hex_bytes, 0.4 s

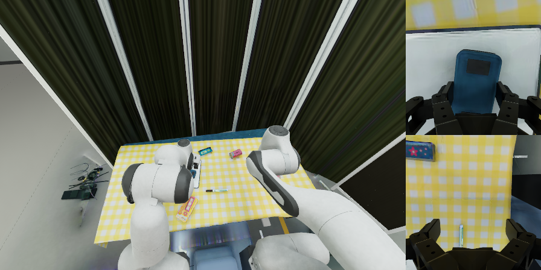R 278 770 409, 2 100 0, 9 0 -100, 85. L -121 1033 564, 0 100 -1, -12 -1 -99, 52. Camera 1071, -2 75 66, 100 2 0

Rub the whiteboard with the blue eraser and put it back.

8008008008008008000008028018067F4801808DBB
